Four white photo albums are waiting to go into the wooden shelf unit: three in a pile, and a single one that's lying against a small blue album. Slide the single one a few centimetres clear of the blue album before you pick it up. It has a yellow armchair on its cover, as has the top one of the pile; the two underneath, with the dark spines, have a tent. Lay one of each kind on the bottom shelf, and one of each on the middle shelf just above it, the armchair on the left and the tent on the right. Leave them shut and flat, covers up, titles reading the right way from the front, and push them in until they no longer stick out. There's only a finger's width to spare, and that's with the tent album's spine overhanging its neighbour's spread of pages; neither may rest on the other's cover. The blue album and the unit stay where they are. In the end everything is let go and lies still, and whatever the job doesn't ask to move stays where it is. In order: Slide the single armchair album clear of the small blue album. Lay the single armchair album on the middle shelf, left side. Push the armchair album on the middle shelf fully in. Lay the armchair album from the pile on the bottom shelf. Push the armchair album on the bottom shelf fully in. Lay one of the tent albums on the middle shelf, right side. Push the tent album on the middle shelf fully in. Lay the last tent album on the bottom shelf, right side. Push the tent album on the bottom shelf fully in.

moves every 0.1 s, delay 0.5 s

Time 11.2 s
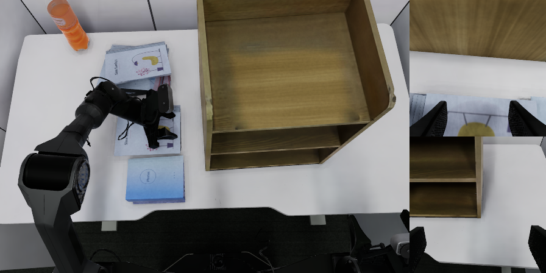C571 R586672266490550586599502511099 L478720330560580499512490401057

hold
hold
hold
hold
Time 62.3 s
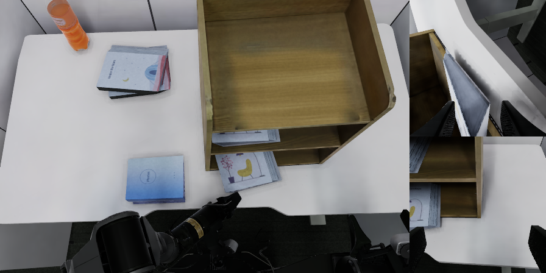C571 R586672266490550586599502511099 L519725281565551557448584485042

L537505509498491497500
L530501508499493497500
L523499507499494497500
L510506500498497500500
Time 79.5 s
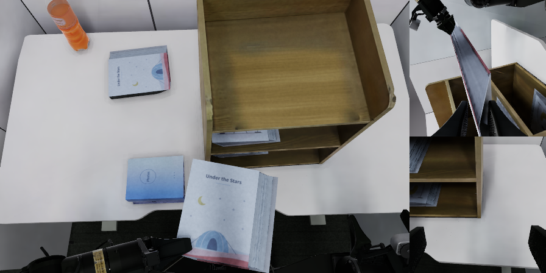C571 R586672266490550586599502511099 L497662251592531524466594506017

L523500532499492497490
L523500532499492497490
L524500532499492496490
L523501532500492496490
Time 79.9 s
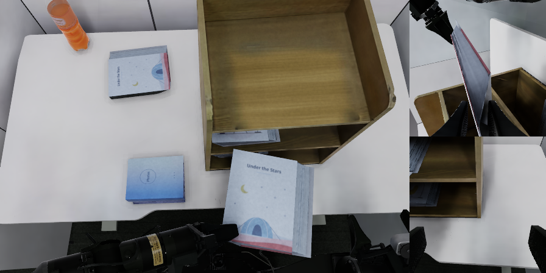C571 R586672266490550586599502511099 L516665259590534527463593504017

L523502532500493497490
L521505533503494499490
L520507533505494501490
L516507529507496502490
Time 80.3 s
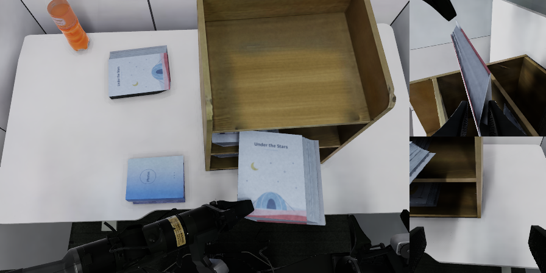C571 R586672266490550586599502511099 L523666270587534536464593500017

L513506525509497503490
L508503519507498502490
L506501514506499501490
L503498508504499500490
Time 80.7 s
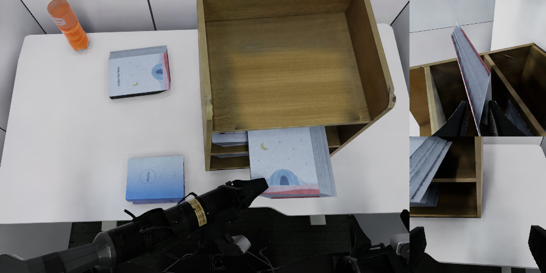C571 R586672266490550586599502511099 L531669281584533543465594498017

L501497504
L500496501
L500496501
L500496501
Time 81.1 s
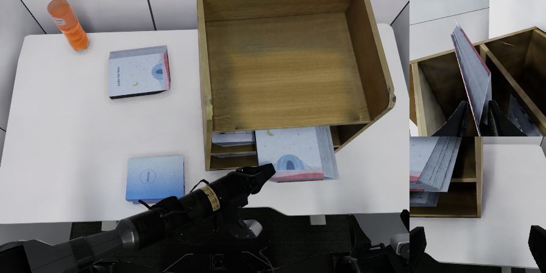C571 R586672266490550586599502511099 L535673289582533547460592504017

L500496501
L500497500
L500497500
L500498500
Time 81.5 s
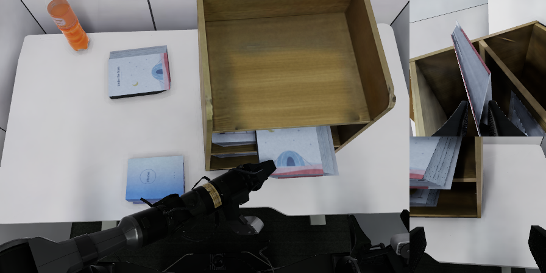C571 R586672266490550586599502511099 L535673291581533549459591506017

hold
hold
L503503502
L506507504
L510515508500501499490
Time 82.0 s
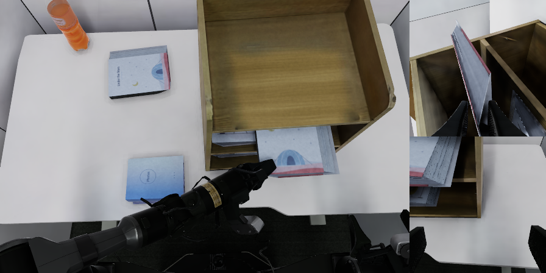C571 R586672266490550586599502511099 L535673291581532549460592506017

L513523511
L515526512499501499490
L515526512500501498490
L512521511
L508516509
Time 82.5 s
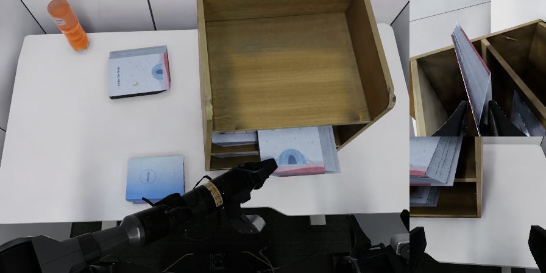C571 R586672266490550586599502511099 L536674292581531549461592507017

L503517506498500501490
L500520503496500504490
L497524500495500506490
L494528497494500508490
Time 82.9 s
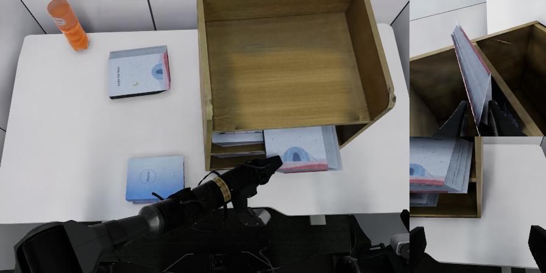C571 R586672266490550586599502511099 L540682296582530549462592507017

L494526497494500507526
L494525497494500507526
L493525485492499506519
L493525473489498505500
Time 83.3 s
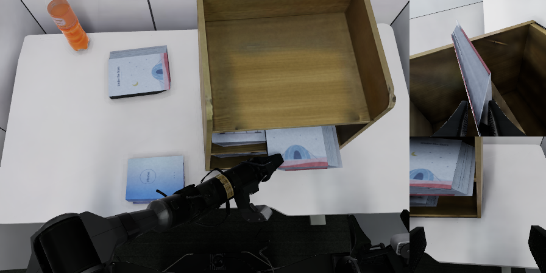C571 R586672266490550586599502511099 L542686298582530548462592507017

L491525464488498504500
L490524461488498504500
L490523467489499504500
L491523473491499505500
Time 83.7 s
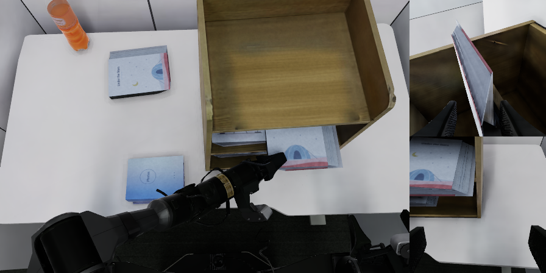C571 R586672266490550586599502511099 L542686298582531548462592507040

L498523484491499504500
L505522491491499504500
L516521496488498503493
L525521497485497502493
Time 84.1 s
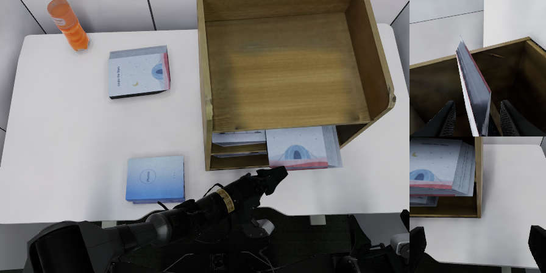C571 R586672266490550586599502511099 L542686289582531548464593500041

L530517499485497500490
L532514500485497499494
L527509501488498498495
L521505501491498497500
